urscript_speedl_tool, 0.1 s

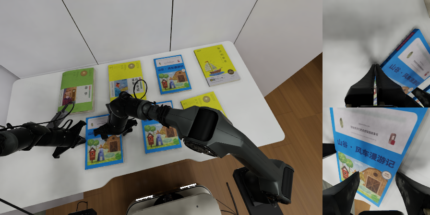R -195 636 151, -34 91 -22, 84 40 37, 70. L -332 650 133, 23 97 13, 61 -25 75, 0. Camera 664, 0 92 40, 100 0 0

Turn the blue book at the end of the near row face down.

speedl(in_tool([-0.024, -0.041, -0.066, 0.22, 0.08, -0.02]), a=5) # right
rq_move(77) # right
speedl(in_tool([-0.015, 0.004, 0.003, 0.00, -0.04, -0.01]), a=5) # left
rq_move(254) # left
